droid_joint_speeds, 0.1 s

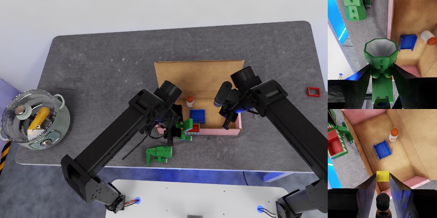R joints 27 94 84 -58 -16 -34, 315 -94 178, 19 40 -90, 90 -44 0, 23. L joints -37 96 88 -68 16 -128, 253 53 172, 1 -35 -94, 100 -2 2, 38. Camera -13 2 944, 40 14 -91, 4 -99 -13

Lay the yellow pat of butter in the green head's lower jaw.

[0.46, 0.10, 0.32, -0.24, -0.20, -0.33, 1.00, 0.03, -0.01, -0.02, 0.03, 0.04, 0.02, 1.00]
